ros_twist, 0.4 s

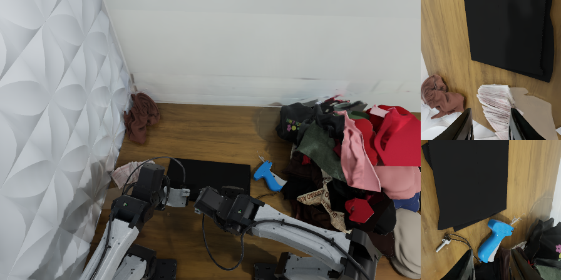R 208 -41 173, 67 -5 -74, 74 -5 67, 30. L 233 183 169, 62 -6 -78, -77 9 -63, 30. Camera -102 19 932, 57 2 -82, 4 -100 1

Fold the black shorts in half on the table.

right_twist: {linear: {x: 0.001, y: 0.000, z: 0.001}, angular: {x: -0.01, y: 0.02, z: 0.00}}
right_gripper: {position: 0.030}
left_twist: {linear: {x: 0.000, y: 0.000, z: 0.001}, angular: {x: 0.01, y: 0.00, z: 0.01}}
left_gripper: {position: 0.030}
